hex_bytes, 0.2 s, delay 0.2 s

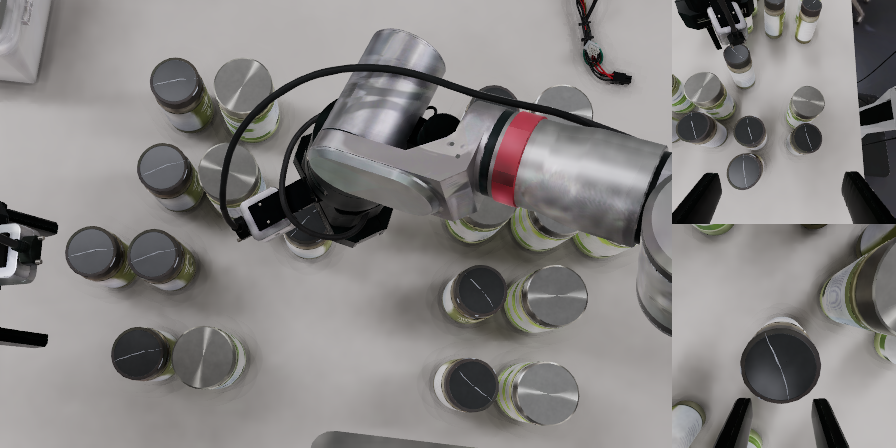R 0 851 186, -13 99 -6, -45 0 89, 42. L -267 720 83, 63 77 -7, 0 -9 -100, 88. Camera 967, 0 98 19, 100 0 0

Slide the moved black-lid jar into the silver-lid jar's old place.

7F680086E800800800857800800800800800800000
